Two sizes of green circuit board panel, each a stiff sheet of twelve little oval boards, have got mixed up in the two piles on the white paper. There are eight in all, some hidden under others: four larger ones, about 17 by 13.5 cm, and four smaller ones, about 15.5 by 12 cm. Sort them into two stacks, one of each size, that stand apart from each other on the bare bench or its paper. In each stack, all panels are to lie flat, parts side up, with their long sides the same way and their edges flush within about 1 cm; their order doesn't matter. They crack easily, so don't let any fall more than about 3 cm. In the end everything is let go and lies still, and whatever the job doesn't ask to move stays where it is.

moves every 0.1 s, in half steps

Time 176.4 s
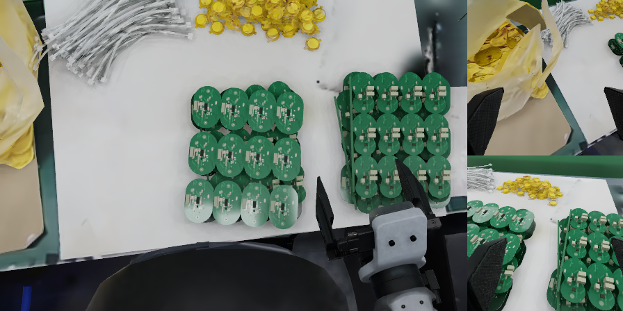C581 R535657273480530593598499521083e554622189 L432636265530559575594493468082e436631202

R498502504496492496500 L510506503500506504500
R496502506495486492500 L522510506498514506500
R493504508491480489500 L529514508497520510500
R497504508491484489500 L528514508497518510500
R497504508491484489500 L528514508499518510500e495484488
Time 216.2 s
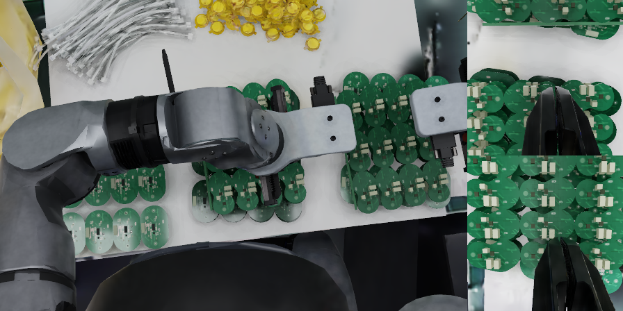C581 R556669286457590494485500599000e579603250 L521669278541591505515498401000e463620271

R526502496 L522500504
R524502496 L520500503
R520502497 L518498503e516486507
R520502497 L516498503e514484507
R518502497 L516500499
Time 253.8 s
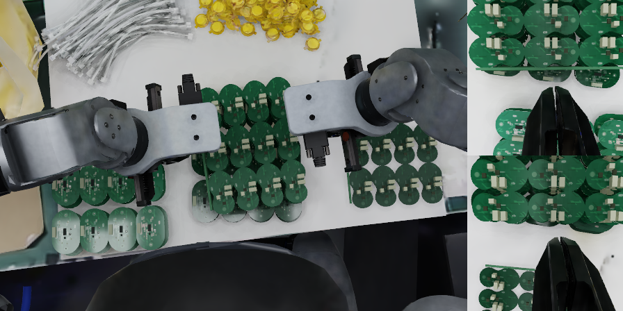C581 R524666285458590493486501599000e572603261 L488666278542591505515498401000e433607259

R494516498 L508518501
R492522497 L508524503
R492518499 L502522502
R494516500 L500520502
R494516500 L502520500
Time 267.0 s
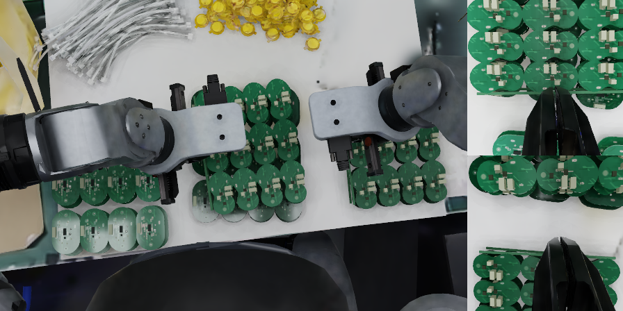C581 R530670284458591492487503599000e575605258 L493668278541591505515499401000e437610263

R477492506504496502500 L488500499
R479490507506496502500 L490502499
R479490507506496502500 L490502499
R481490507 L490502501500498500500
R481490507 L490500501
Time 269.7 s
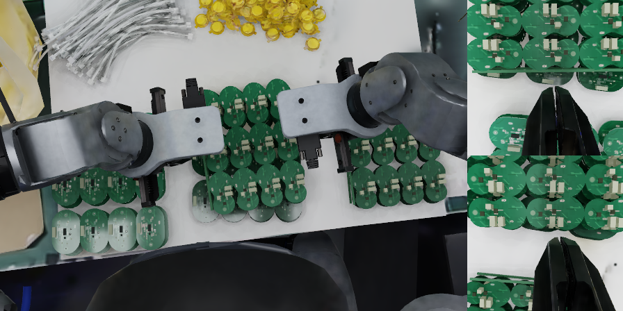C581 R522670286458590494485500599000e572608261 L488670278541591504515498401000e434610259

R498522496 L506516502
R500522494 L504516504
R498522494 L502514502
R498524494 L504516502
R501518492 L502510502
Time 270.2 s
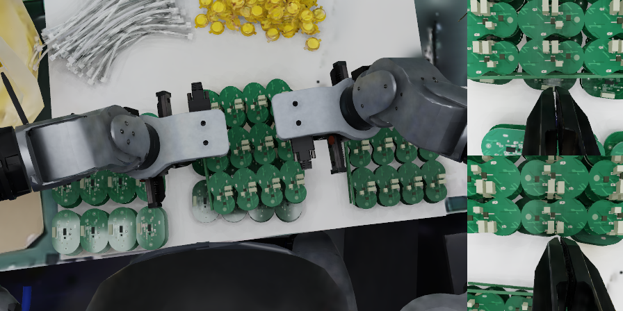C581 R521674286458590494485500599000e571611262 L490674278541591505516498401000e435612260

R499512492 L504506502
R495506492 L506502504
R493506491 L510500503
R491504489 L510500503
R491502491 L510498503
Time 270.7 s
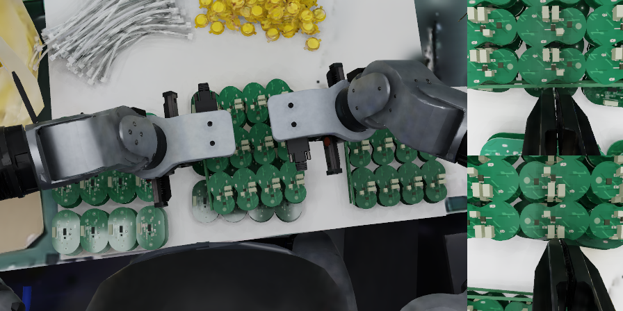C581 R521675286459591494485500599000e570611263 L491675278541591505515498401000e436613261

R489502491 L510496505
R489502491 L510494505
R489500491 L510494503
R491498491 L510492503
R491490489498496504500 L510484503
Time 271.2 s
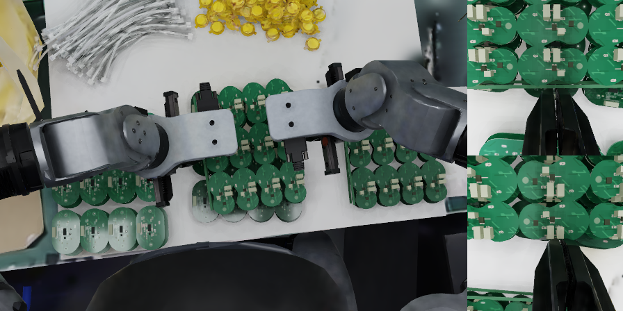C581 R521675286460591495486500599000e570611263 L491675278539592505516498401000e437613262

R491482489498496504500 L510476503
R491480489496496504500 L510474503
R489482491496498504500 L508478503
R489488491496498506500 L508484501
R489492491496498506500 L510488501
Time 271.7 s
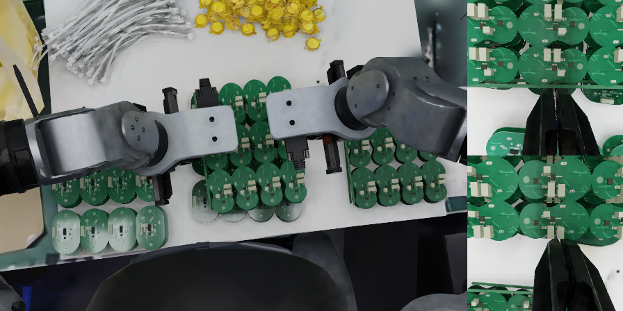C581 R521672286460592495486500599000e570610263 L491672278539592505517498401000e437612262

R489494491498496506500 L510490501
R489496491498496504500 L508492503
R489496491498496504500 L508492503
R491496491 L510492503
R491498491 L508492501
R490498493 L508494501
R490498493 L508494503
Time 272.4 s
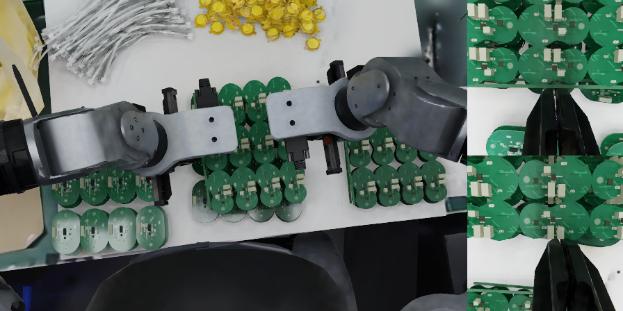C581 R521672286460591494486500599000e570610263 L491672278539592505517498401000e437612262

R492498495 L508494503
R492498495 L508496503
R504498496 L520496503
R516498495498500504500 L532496504
R524500496 L540496505500502496500
R526502496500500504500 L540498505
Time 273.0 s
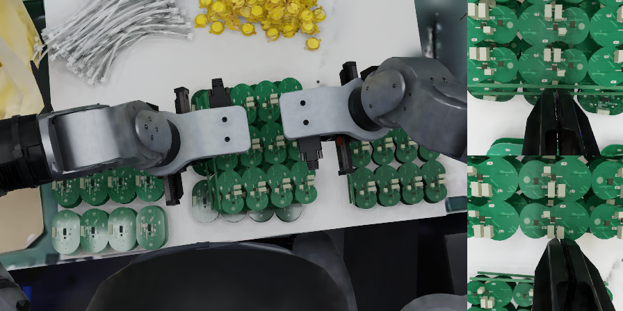C581 R525672285459591494487501599000e572608261 L495672278539592504516498401000e440613264

R526500498 L540496505502502496500
R526500498502500502500 L540496505
R526500498 L540496505502504498500
R520500497 L534496506
R520500499500500502500 L534496506
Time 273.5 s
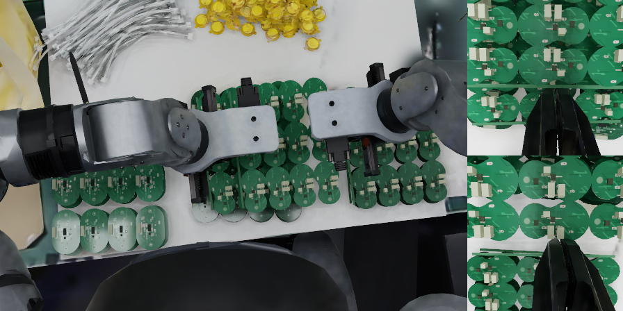C581 R531672285459591495489501599000e575606257 L501672279539592504513498401000e446615267

R520500499 L534498504
R526500498 L540496505500502496500
R528500498502500504500 L542496505
R528500500 L542496505
R528502500 L542496505500502496500
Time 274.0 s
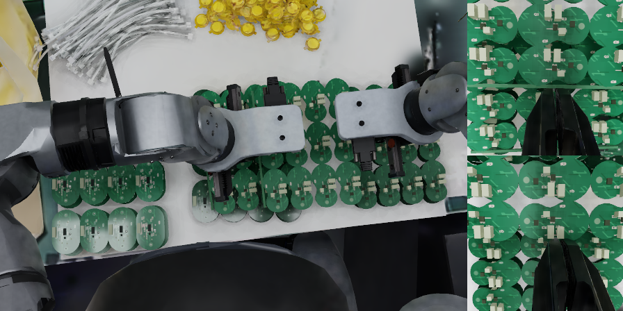C581 R538672285459591496491501600000e577605254 L508672279539592503512498401000e452616270

R528500500500500502500 L542496507
R522500500 L536496505502504496500
R522500498 L536496505
R522502498500500502500 L536496505
R528502498 L542496503500504496500
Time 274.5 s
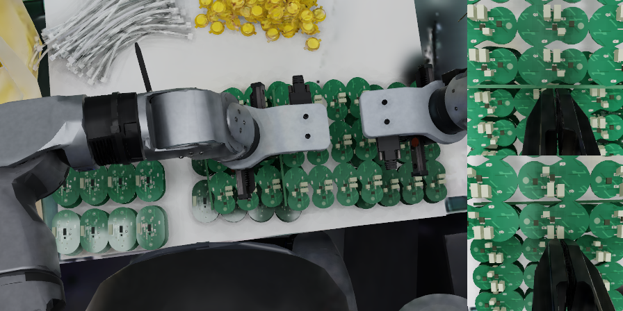C581 R545672285459591496493501600000e578603252 L515672279539592502510498401000e458617271

R530502498500500502500 L542496505
R530500498502500502500 L544496505
R530500498500502502500 L544496505502504496500
R530500498 L544496507
R522502498 L536496507
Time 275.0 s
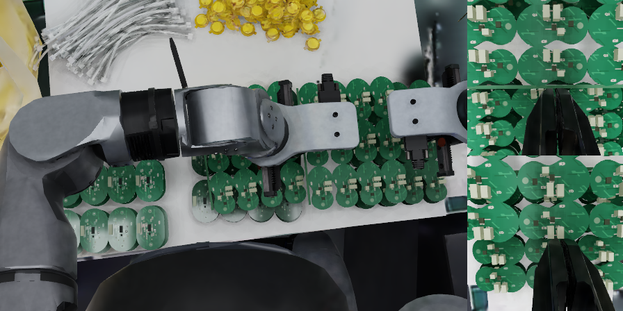C581 R552672285459591497494501600000e579603250 L522672280539592501509497400000e465616272

R524502498 L538498505
R526500498500502502500 L538496505502504496500
R530500496 L544496505502504496500
R530500496 L544496507502504496500
R530502498500504504500 L544498505502504496500
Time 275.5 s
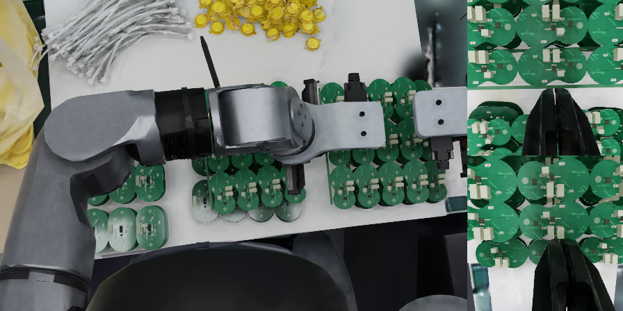C581 R559672285459591498495500600000e580603249 L528672280539592500507497400000e472616272

R530500498 L544496507502504494500
R530500498 L544496505502504494500
R522500498 L536496505
R518510497 L528506504
R514518497 L524514506
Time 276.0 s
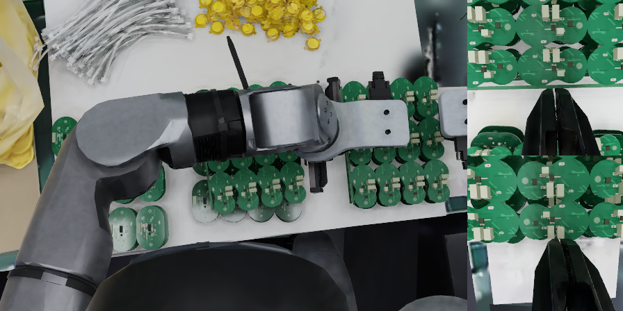C581 R564673286459591499497500600000e580604249 L534673281540592499506497400000e478615271

R510516499 L518512505
R504510496 L514506503
R500508494 L510502501
R498508494 L510504499
R498508494 L508504499
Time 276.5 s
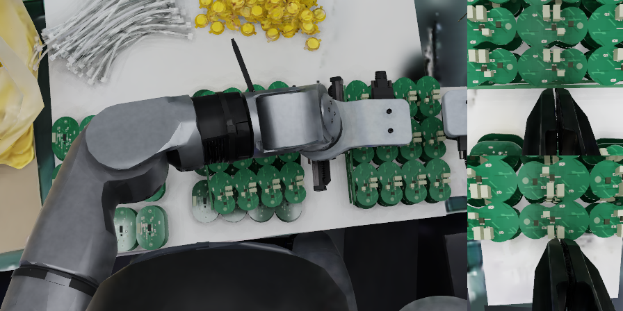C581 R565674286458591499497500600000e579606249 L535674281540592500506497400000e479616271

R501510492 L508504499
R501510492 L508506499
R504512494 L506508498
R504514494 L504510498
R509512493 L500508498
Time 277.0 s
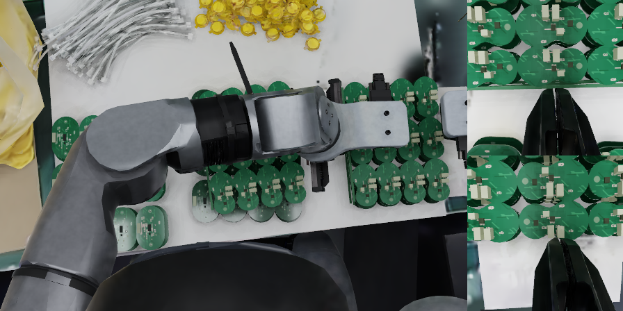C581 R565675286457590499496499600000e579607250 L535676281541591500506497400000e479617270

R513508493 L498504498
R515506491 L496504498
R517506491 L494504500
R519506493496504496500 L492506499
R520504495496506496500 L488506499
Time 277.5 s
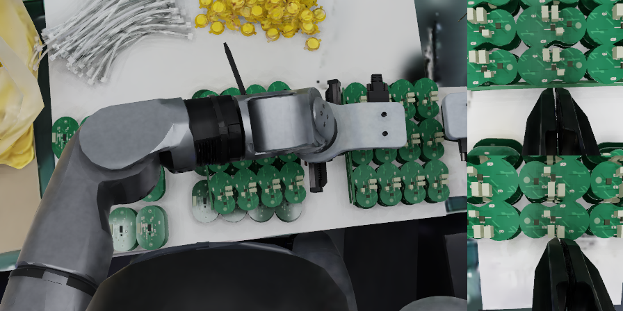C581 R565676286456590498494499600000e579608250 L535676281543590500505498400000e477617271

R520502495496506496500 L488504499
R520500495498506496500 L488502499
R520480495498500496500 L486480501500494504500
R520460495498496496500 L482458501500488506500
R522466496498498494500 L484464499500490506500
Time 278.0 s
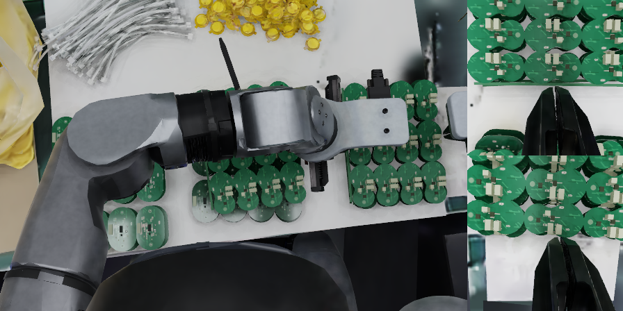C581 R565671286455589496490499599000e579606250 L535670281544590502507499400000e476616271

R520484497498504494500 L484488495498494506500
R520500495496506494500 L484504499498498506500
R522502498498508494500 L486508501500498506500
R524502500499508492500 L486510501499498508500
R522502500498508494500 L486510501499498508500
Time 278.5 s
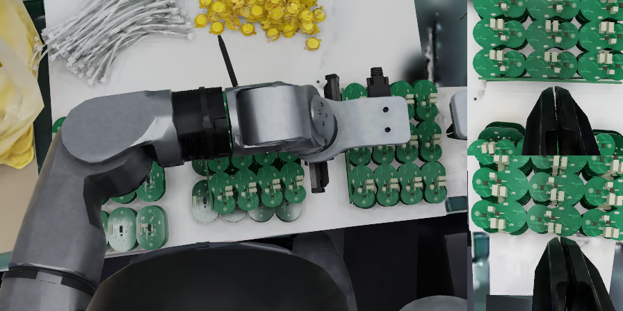C581 R566670285455589496489500599000e579605250 L534669281543590503509499400000e475615272

R520502497498506494500 L488508499
R514502497498504496500 L494506500
R506502496 L496504500
R504502496 L498504500
R502502496 L498502500
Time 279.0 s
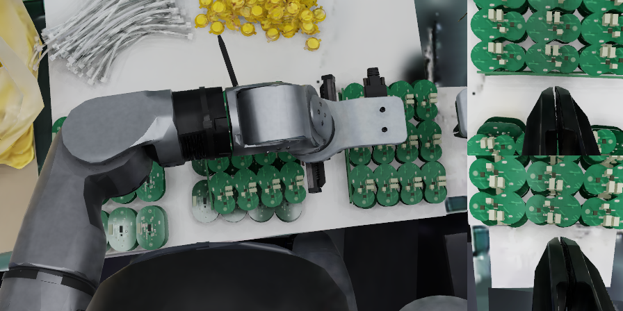C581 R568670286457590496492500600000e579605249 L533670281541591503509499400000e475615272

R502502496
hold
hold
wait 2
R488500501 L488500499
R476500500 L476500498
